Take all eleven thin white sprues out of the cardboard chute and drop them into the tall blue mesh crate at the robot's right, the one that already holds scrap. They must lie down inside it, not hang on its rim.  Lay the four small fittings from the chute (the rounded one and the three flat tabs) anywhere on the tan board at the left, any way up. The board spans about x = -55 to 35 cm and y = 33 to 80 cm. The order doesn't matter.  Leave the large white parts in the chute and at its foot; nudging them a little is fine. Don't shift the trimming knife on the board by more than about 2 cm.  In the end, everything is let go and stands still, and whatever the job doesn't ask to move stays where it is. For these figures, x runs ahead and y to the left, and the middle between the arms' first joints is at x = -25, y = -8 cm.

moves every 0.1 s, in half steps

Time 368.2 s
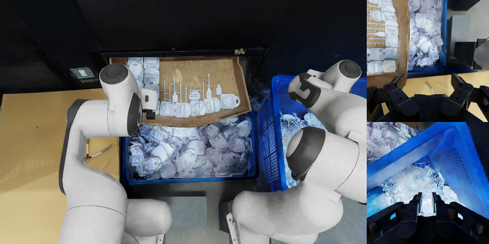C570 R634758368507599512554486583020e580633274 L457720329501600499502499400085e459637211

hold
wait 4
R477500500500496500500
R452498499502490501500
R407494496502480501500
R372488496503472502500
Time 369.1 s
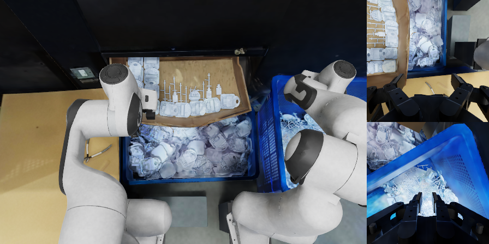C570 R626758368505599512551487585020e579632272 L457720329501600499502499400085e459637211

R346484493504466500500
R336480491506462501500
R335480488506462501500
R338482490509462501500
R340492499509460501500
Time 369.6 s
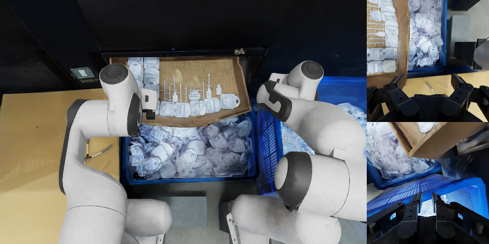C570 R595755366501599514531487594020e572629263 L457720329501600499502499400085e459637211

R341500506508458502500
R344518519510462503500
R348532533512468503500
R357552550514474504500
R365572564516478505500
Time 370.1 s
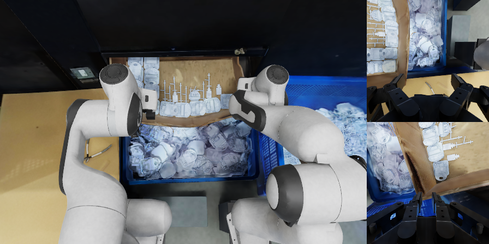C570 R566757368497598520510481598020e567629263 L457720329501600499502499400085e459637211

R372594580514484504500
R377610590513486505500
R382620605513486505500
R388622619513484505500
R403624633516492505500
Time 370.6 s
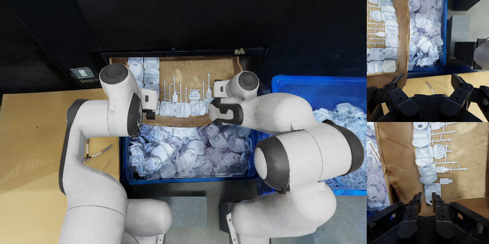C570 R544771380492596528501472596020e563636282 L457720329501600499502499400085e459637211

R414626642518498501500
R434628651522506499500
R451628657523512497500
R468620653522514494500
R481612647522514494500
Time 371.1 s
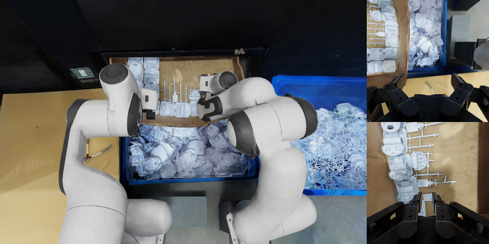C570 R533789402494592539507461592020e552652304 L457720329501600499502499400085e459637211

R490598631520512493500
R494586617519510495500
R495570595515508498500
R496560577513506498500
R498544555510504499500
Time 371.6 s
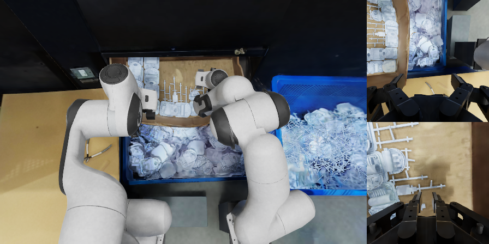C570 R533799417499589546511454588020e544667314 L457720329501600499502499400085e459637211

R498534538507504500500
R498528527507502500500
R498524520
R497524517
R498526515
